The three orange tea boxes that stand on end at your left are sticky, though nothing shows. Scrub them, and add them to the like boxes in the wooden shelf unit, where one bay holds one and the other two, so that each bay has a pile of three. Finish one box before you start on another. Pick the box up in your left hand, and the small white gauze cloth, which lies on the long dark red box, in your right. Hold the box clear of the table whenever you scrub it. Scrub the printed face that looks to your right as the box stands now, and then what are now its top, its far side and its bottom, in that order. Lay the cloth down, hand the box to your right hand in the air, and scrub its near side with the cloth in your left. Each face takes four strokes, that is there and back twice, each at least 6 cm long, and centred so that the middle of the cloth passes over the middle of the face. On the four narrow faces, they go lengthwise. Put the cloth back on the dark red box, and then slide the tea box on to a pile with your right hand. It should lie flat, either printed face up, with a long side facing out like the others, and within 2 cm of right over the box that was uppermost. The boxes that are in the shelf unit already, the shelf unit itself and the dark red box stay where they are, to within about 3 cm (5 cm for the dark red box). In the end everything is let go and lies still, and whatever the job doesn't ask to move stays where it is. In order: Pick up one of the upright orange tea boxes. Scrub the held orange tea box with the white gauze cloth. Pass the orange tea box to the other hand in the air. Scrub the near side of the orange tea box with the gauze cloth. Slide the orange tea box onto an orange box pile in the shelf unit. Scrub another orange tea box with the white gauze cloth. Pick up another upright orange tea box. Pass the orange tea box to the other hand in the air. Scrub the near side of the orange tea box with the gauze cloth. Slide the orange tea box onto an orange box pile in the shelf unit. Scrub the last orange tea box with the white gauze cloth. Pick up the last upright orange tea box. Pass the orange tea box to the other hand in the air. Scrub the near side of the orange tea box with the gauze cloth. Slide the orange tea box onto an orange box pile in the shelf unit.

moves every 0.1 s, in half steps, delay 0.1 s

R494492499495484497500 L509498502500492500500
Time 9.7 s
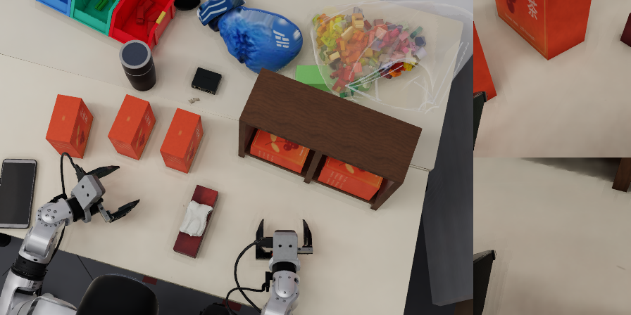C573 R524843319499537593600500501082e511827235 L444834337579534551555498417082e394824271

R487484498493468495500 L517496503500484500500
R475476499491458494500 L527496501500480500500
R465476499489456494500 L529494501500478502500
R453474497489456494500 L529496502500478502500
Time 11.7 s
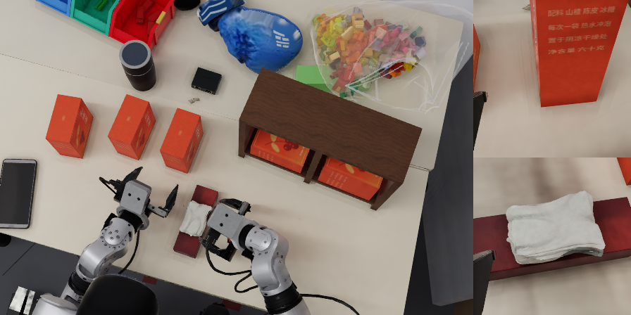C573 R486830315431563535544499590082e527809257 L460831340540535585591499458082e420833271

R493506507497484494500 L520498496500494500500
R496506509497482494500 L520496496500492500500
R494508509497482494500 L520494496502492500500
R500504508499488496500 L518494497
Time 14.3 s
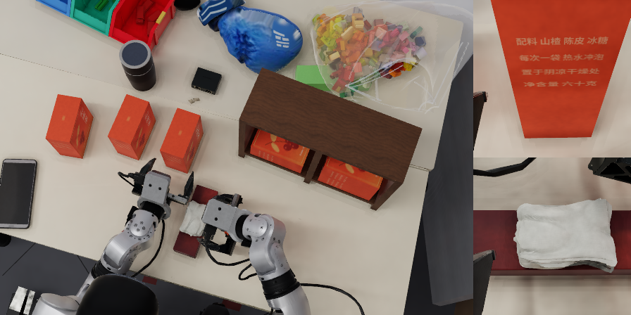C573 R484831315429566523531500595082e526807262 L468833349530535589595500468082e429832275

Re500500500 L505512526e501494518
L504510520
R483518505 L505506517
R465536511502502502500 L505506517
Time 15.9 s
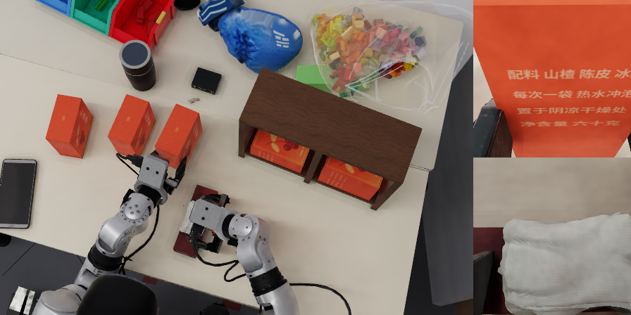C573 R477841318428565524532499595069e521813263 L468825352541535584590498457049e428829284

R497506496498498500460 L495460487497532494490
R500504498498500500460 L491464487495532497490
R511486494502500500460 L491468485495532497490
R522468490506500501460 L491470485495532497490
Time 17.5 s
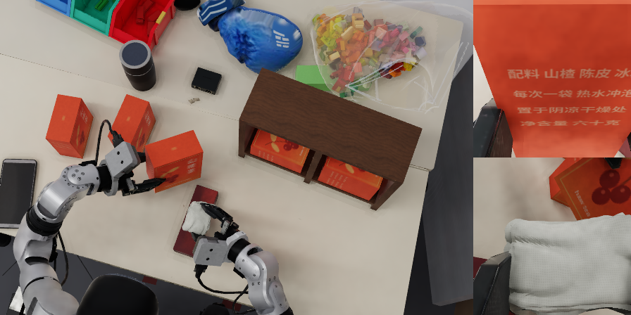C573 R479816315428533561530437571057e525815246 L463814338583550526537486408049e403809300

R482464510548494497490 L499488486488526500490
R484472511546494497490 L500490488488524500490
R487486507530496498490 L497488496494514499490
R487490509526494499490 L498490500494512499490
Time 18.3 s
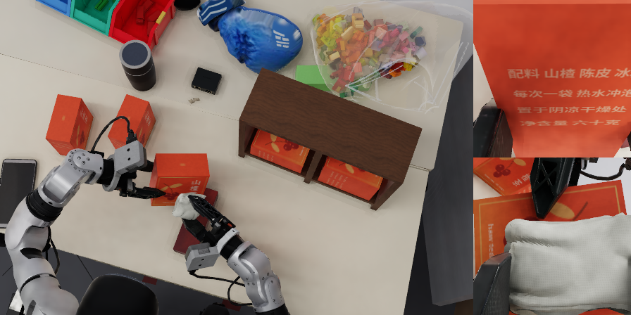C573 R474809320424507565526412540057e521819248 L466816332582557497514473405049e402802303

R488502513522494498490 L502488508496508499490
R488502513522494500490 L504488509496508499490
R491500506514494499490 L502486510
R494500501506496501490 L500484512
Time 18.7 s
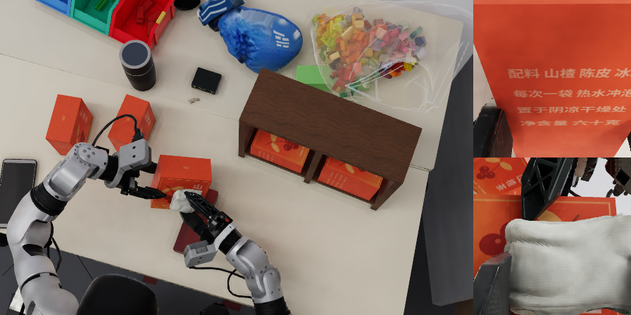C573 R473809323423500564524407529057e520820251 L466817331580559489509469405049e404800305

L498482511503496493490
L498480513503496493490
L498478513505496493490
L498480513503496493490
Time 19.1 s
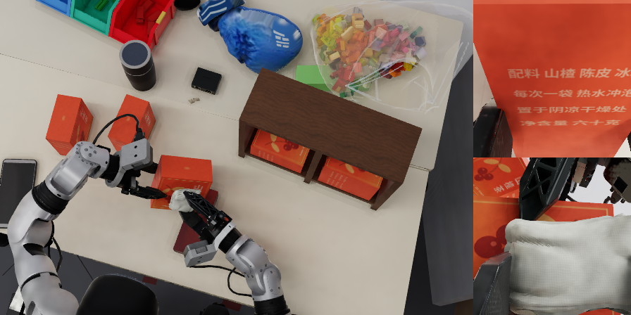C573 R473809323422500563523407529057e519820251 L466817331580559489509469405049e404799305

L498482511503496493490
L499488506
L499492504
L498498502
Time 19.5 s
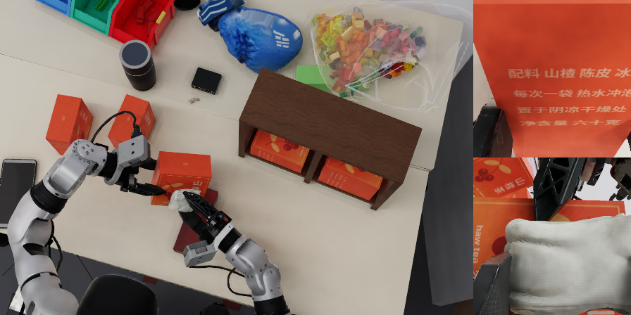C573 R473809322422500563523407529057e519820251 L466815333582557491510470405049e404799305

hold
hold
R506478521
R512456540496498501490
R515454546494498499490
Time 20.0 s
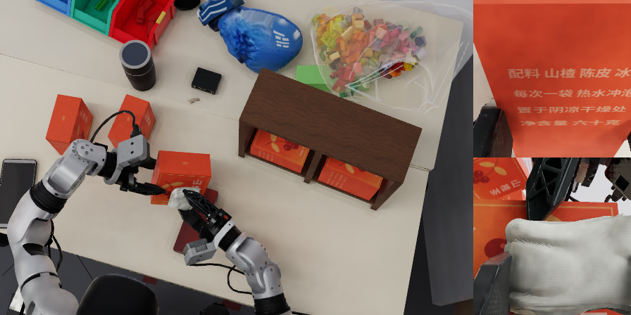C573 R473805325421499562523407528057e520819254 L466815333582557491510470405049e404799305

R514478540492502500490
R509496535494502501490
R499530515
R489558494
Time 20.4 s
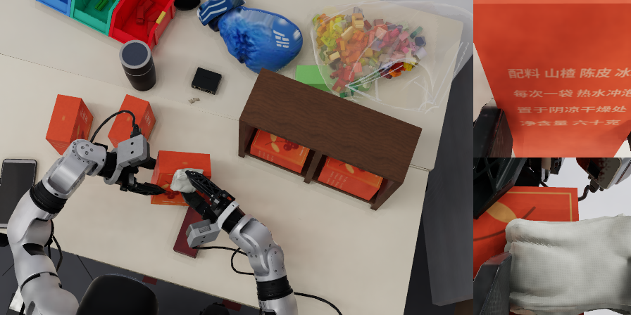C573 R474802331421500562524408531057e520817260 L466815333582557492511471405049e404799305

R489554488
R487562486
R486570482 L502498498
R484580479
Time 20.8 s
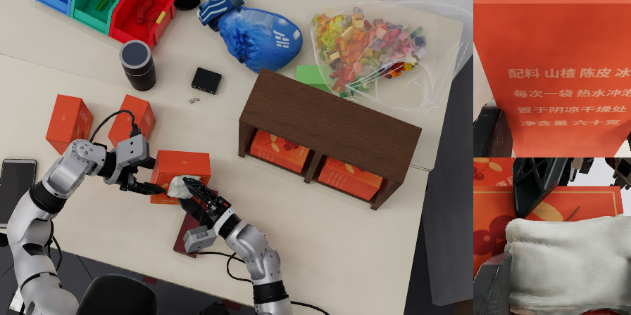C573 R471811328421498562526408530057e517820257 L466815333582557492511471405049e404799305

R483582477497502494490
R481586477497502494490 L502498498
R486564482497500494490
R500512502497500494490
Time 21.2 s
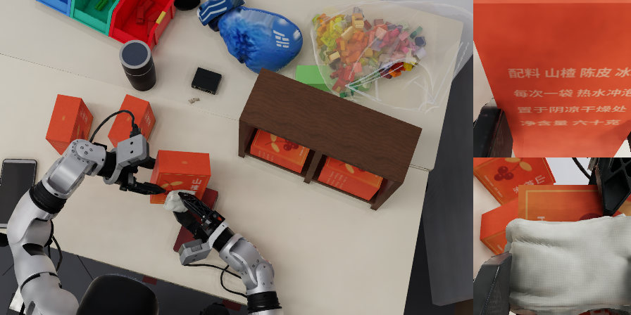C573 R468823324421499562525408530057e515823253 L466815333582557492511470405049e404799305

R513464516
R513458516
R518440521
R521434524 L500504498
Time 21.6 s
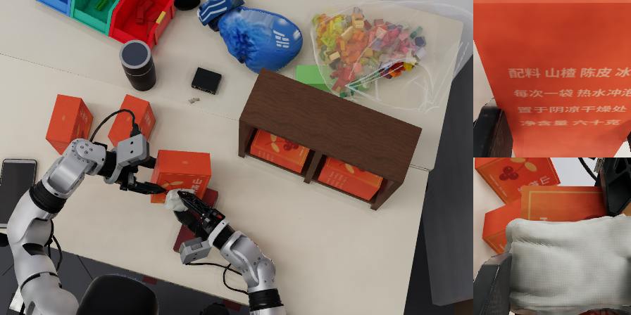C573 R469818326420501560522408532057e517822255 L466814333582557492510471405049e404799305

R524426528 L500504498
R526424528 L500504498
R526422530 L500504498
R521444522
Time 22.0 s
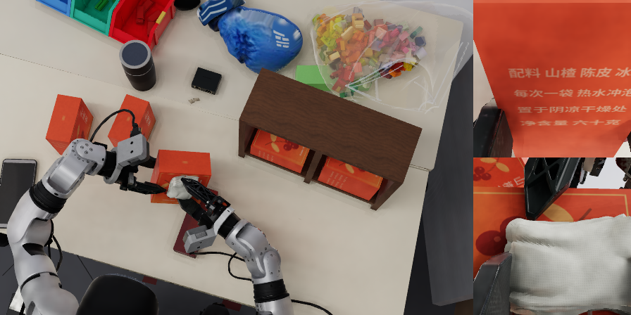C573 R472807329420502560522408531057e519818259 L466814333582557492510471405049e404799305

R507498505
R496548489
R493548487
R487560484501502494490 L502494502
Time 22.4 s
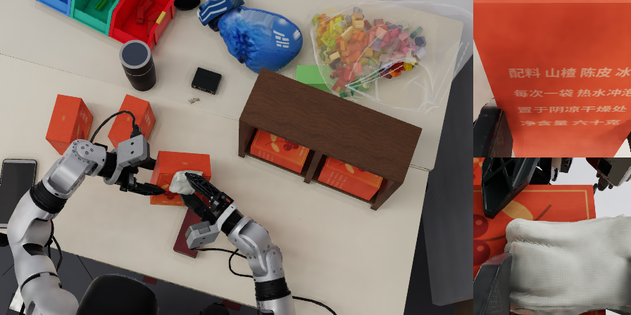C573 R473807329421499562525408531057e518819258 L466815333581557491511470405049e404799305

R486570482 L502494502
R482578479 L502494502
R481582477499500494490 L502494500
R481586477497500494490 L502494500
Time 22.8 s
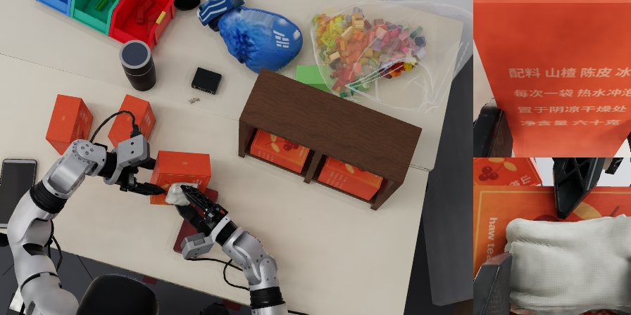C573 R470817326422498562526408529057e516822255 L466815333581557491511470405049e404799305

R486566482497500494490 L502496500
R500514502497502494490
R513464516
R513458516
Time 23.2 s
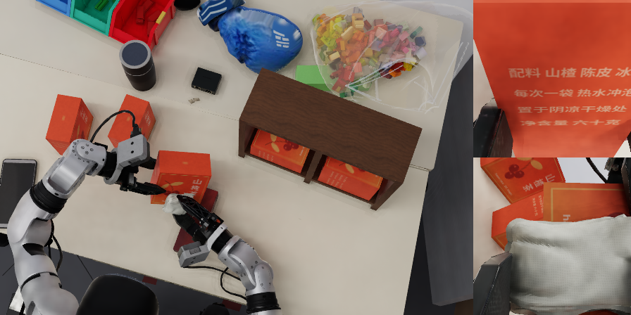C573 R468823324421502561522408531057e515823254 L466814333582557492510471405049e404799305

R518440521 L500504498
R521432524 L498506498
R524424528 L498506498
R526422530 L498506498
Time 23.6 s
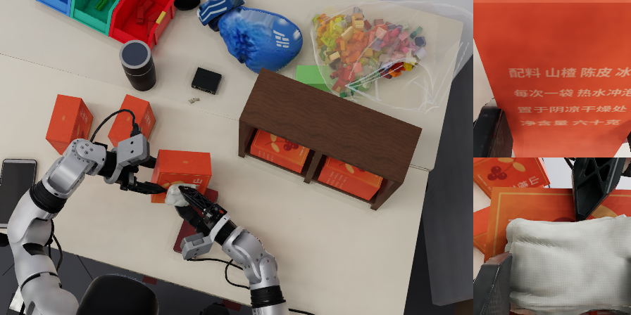C573 R471812328420501560522407531057e518820257 L466814333582557492510471405049e404799305

R529422531 L498506498
R523444522
R518464499
R513480475
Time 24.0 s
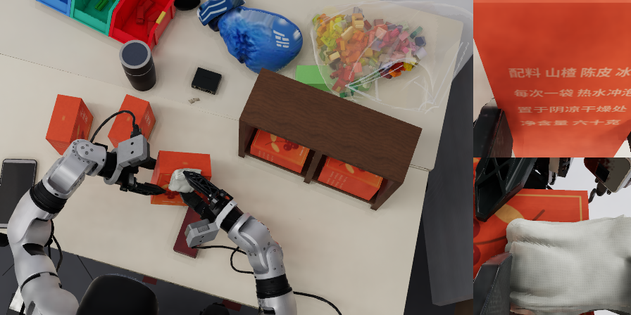C573 R474802331421501561523408531057e520816260 L466815333582557490510470405049e404799305

R517482462492502500490 L505502503516504499490
R517484460485498499490 L509506506530506498490
R522488467480498500490 L514506508542510498490
R525492471478498500490 L514506511546510497490
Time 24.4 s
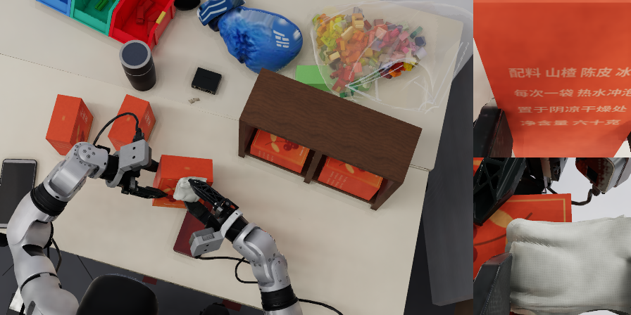C573 R476800324421506561522410538057e524814255 L468816332582556492504480402049e403801304

R526498475478500500490 L516504509546510497490
R528502478478500500490 L516506509546510497490
R527504482478500500490 L518504509546512497490
R530506486478500500490 L518504509546512497490
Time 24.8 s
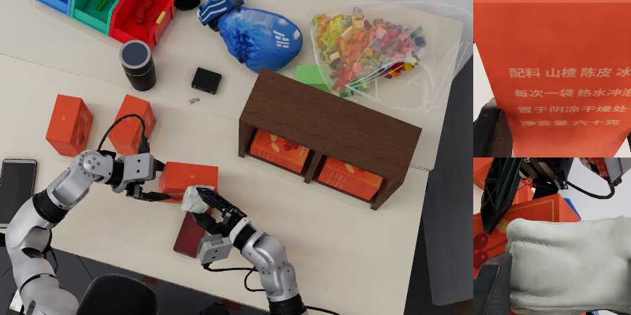C573 R481801320420515559521416550057e527811251 L470817331583556498496503400049e402803302

R530508488478500500490 L516504511548510497490
R531510490477500498490 L516504509548510497490
R532514496477500498490 L516502509548510495490
R530514498477500498490 L516502509544510495490
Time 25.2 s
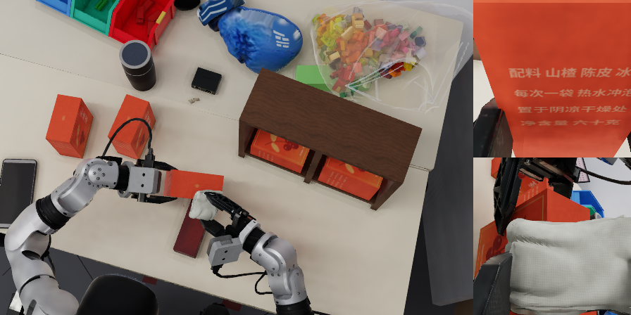C573 R484803317419523554519423561057e529809250 L473819332584554505488528405049e401806301

R522508500484502501490 L512498508532506496490
R519506502485502499490 L512498508530506498490
R519508502485502499490 L510498508532506498490
R519510502485502499490 L510500508532506498490
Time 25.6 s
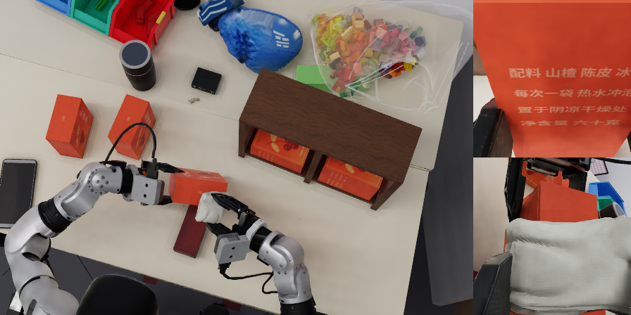C573 R487804317419528552519429568057e529807250 L475819332585551509484543411049e401807300

R517514503484502499490 L509500506534508495490
R515514505484502499490 L510500508536508495490
R514512508485502497490 L507498507532506496490
R511508504489502498490 L504496509520502496490
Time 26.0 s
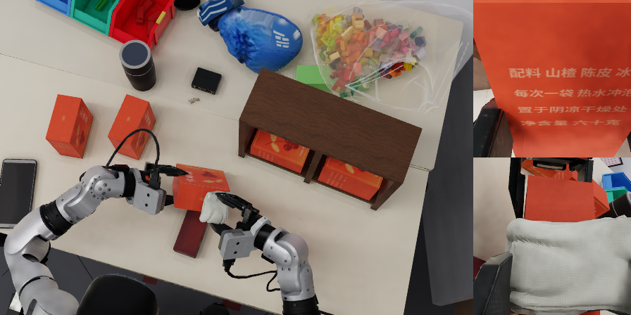C573 R488806317419532549519435574057e530806251 L476820332587548513479558421049e401808299

R509504502494502499490 L502496508510498498490
R507502503 L502494508506498499490
R507502503 L502496510506496499490
R507500503 L500496508504496499490
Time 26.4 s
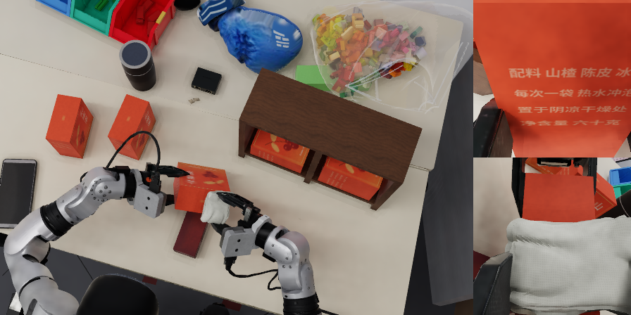C573 R489807318419533548519437575056e530806251 L477820332587547513479560423049e401808299

R506500501 L502496508
R504500501 L501496504
L501496504
L499498504
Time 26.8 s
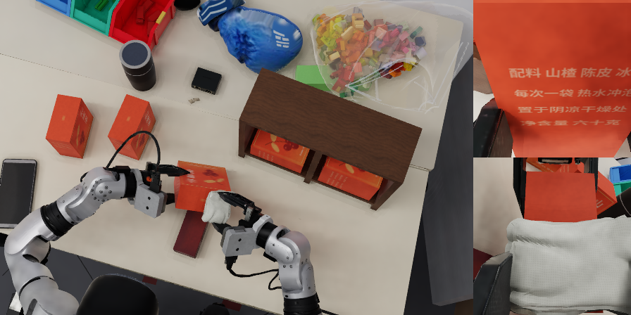C573 R489807318419534548519437576056e530805251 L477820332587547514480561423049e401808299

hold
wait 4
R522516506
R541532512
R538538517
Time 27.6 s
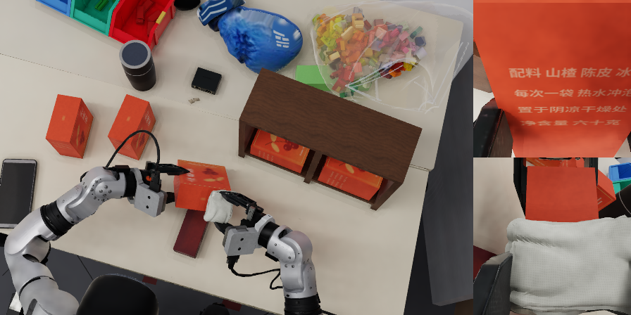C573 R491808318419533548520438576056e530806252 L477819333587547515480561423049e401808299

R524534518
R478514512
R443498509
R416488506
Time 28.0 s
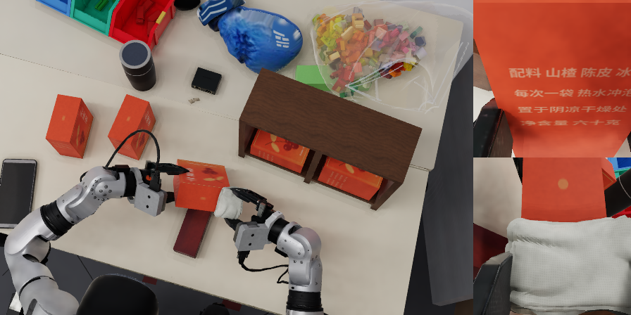C573 R492812321420533549520437575056e528808254 L476820333587547516481561423049e401808299

R407484506 L501498496
R420488506 L501498496
R420488506 L501498496
R418488506 L501498496
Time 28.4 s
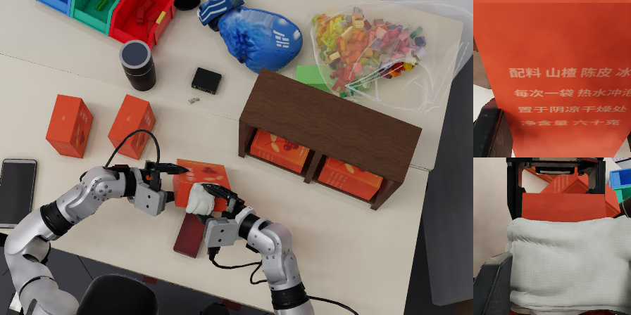C573 R479808323419533549520437575056e527808257 L476820333587547516481561423049e401808299

R469500500 L501498496
R529516494
R574524492
R585522496
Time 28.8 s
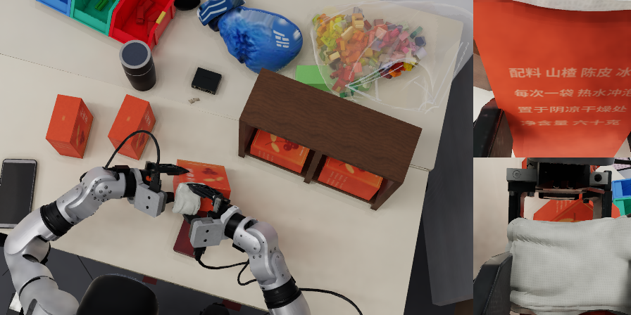C573 R478808322419533548518436575056e527808258 L476820333587547516480562424049e401808299

R575518496
R577518495
R580520494
R526508499
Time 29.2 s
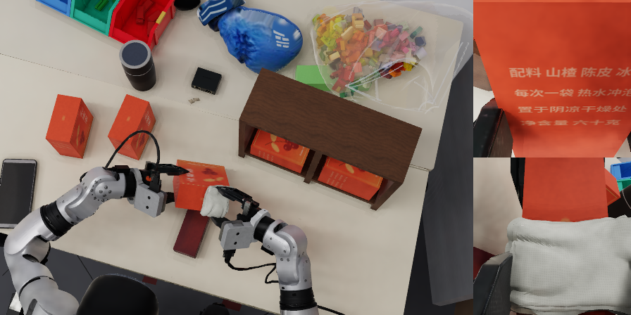C573 R492811321419533548518436575056e528808254 L476820333587547515480561424049e401808299

R470498502
R423488503
R411488503
R418488506
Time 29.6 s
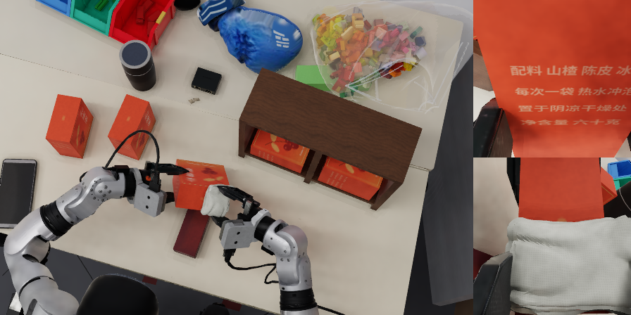C573 R485809322419533549520437575056e527808256 L476819333587547516481561423049e401808299

R420490506
R418492506
R471504499
R527518495
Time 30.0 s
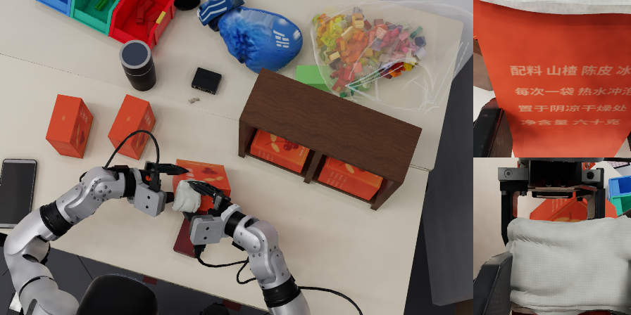C573 R473807323419532549520437575056e526808259 L476820333587547516480561423049e401808299

R572524492
R585522496
R577518495
R576518493
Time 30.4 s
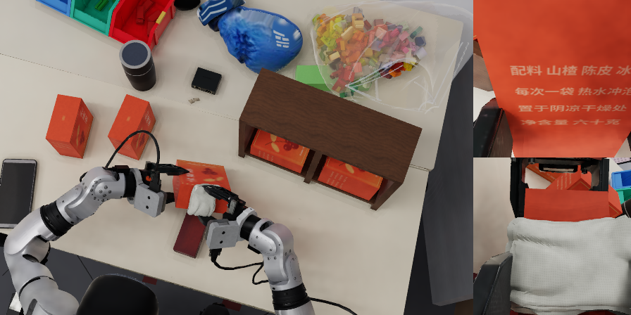C573 R486810322419533548518436575056e527808255 L476820333587547515480561423049e401808299

R578520493
R558502483
R533482473
R503452461495496507490 L494488491496504491490
